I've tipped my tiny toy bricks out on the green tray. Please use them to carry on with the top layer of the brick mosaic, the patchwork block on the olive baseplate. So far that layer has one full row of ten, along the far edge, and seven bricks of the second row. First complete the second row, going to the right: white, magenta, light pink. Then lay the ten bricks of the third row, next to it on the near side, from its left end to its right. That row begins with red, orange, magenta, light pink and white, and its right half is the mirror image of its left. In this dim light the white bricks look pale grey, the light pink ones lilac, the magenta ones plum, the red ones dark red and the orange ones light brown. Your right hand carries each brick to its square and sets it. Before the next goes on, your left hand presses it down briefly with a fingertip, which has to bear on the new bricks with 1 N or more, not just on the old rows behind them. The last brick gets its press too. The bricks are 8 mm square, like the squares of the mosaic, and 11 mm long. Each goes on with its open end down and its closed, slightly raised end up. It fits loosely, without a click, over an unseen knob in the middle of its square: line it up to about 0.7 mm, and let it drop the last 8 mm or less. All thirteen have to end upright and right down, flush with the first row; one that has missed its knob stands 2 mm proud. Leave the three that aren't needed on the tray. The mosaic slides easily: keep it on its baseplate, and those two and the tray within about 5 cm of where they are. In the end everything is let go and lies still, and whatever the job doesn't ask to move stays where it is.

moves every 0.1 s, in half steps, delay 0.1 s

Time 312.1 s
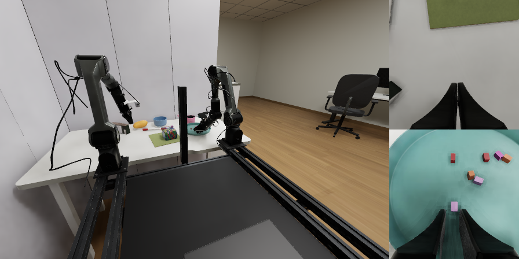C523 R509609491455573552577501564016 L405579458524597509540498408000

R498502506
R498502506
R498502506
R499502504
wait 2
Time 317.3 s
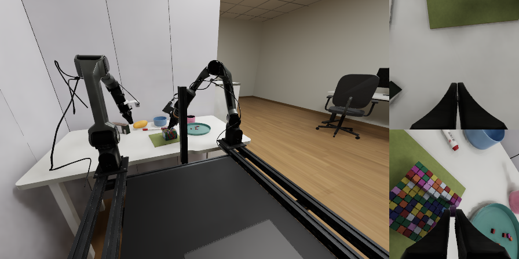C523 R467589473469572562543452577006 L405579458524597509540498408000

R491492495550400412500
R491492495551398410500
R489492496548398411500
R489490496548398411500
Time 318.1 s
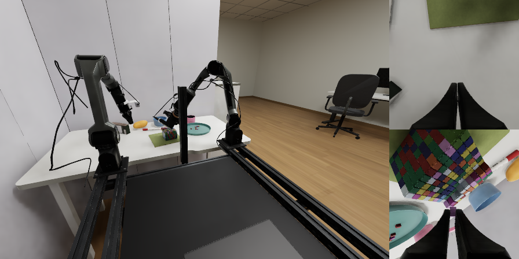C523 R467589473469570564411455506006 L405579458524597509540498408000

R491492495548400411500
R488496498531432441500
R483500500516462472500
R480504502504488495500
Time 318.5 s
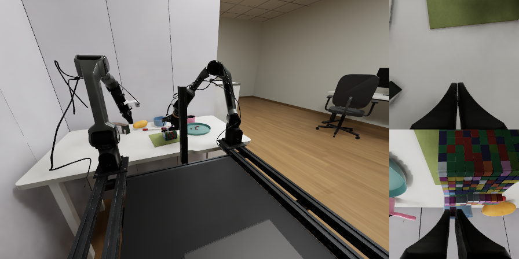C523 R467589474468569565410500456006 L405579458524597509540498408000

R480506502
R481500500
R485496499
R488494498
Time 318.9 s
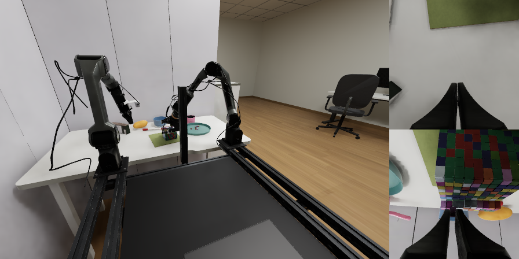C523 R466590474468569565411503454006 L405579458524597509540498408000

R490494499
R490494499
R490494499
R490494499
R492496497
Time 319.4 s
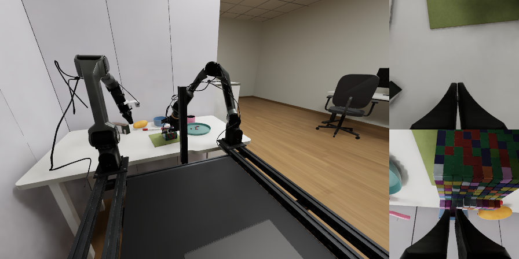C523 R465590474468569565412502453006 L405579458524597509540498408000

R495496496
R497496497
hold
hold
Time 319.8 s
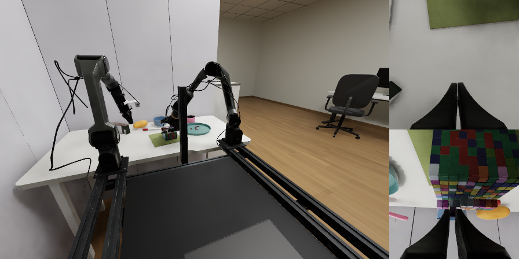C523 R465590474466569564412501453006 L405579458524597509540498408000

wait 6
R500506500
R499512502
R499512502
R499516502
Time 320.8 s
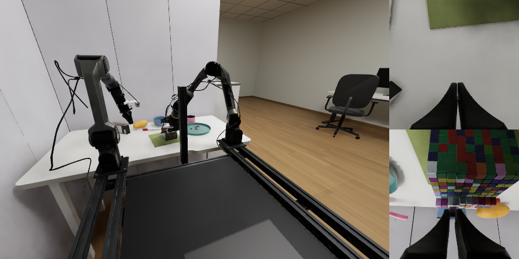C523 R464590474466569564412500453006 L405579458524597509540498408000

R499522502
R497522503
R497518503
R497514503
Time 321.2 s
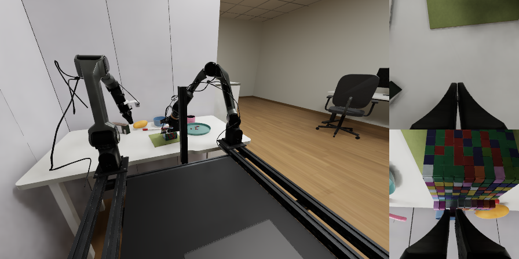C523 R464591474465569564412499453006 L405579458524597509540498408000

R499512502
R501512503
R501512503
R502512501
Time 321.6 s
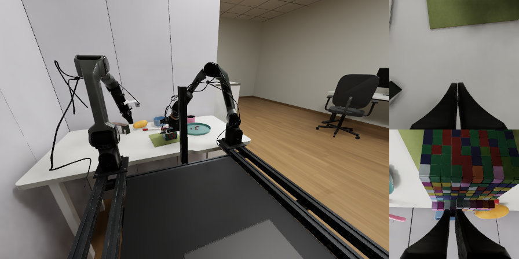C523 R463591474465569564412499453006 L405579458524597509540498408000

R502510501
R502504501
hold
hold
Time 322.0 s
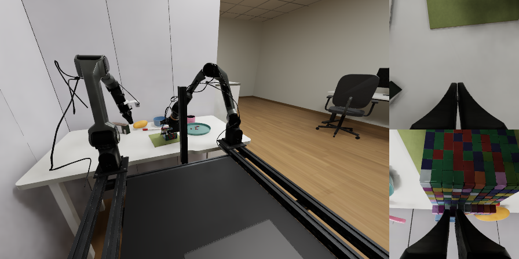C523 R463592475466569564412500453006 L405579458524597509540498408000

hold
R499500502
R499500504
R497498503
R495498502
R495498502
hold
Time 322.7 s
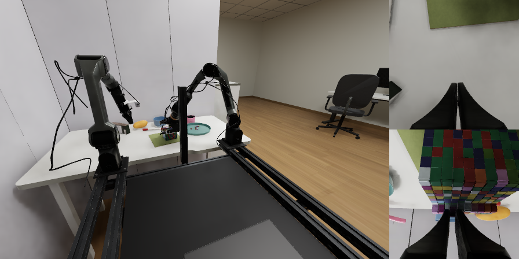C523 R463592475466569564412500453006 L405579458524597509540498408000

hold
hold
hold
R498500499
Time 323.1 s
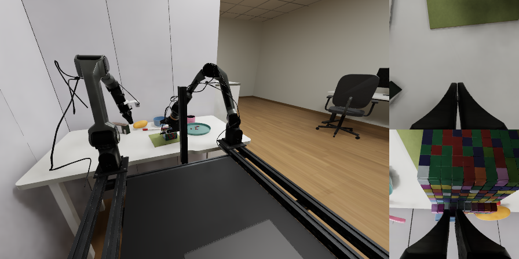C523 R463592475466569564412500453006 L405579458524597509540498408000

R499500497
hold
hold
hold
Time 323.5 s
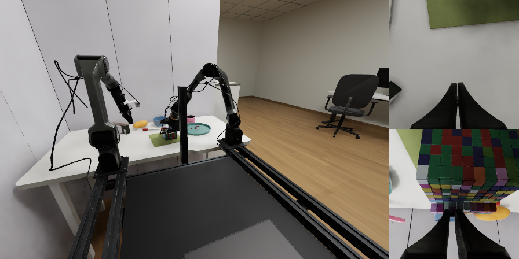C523 R462592475466569564412500453006 L405579458524597509540498408000

hold
R500500500500500500514
R500500500500500500505
hold
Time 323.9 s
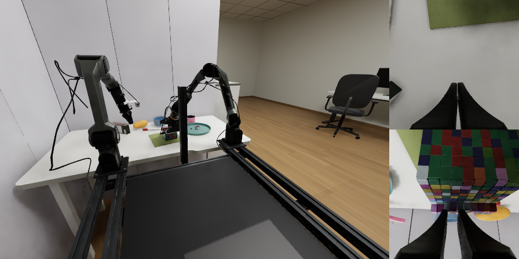C523 R462592475466569564412500453013 L405579458524597509540498408000

hold
hold
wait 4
R502488494
R504476489
